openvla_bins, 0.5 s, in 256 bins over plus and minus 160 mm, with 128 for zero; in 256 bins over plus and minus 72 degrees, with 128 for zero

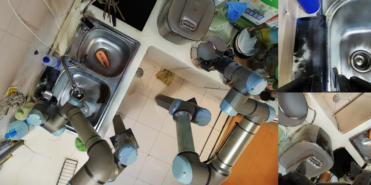R 343 -188 980, -33 -52 79, -90 44 -9, 87. L -568 6 1240, -18 -41 90, 84 42 35, 22. Camera 1552, 17 7 -98

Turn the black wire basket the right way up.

128 128 128 128 128 128 254 158 201 127 119 134 164 64
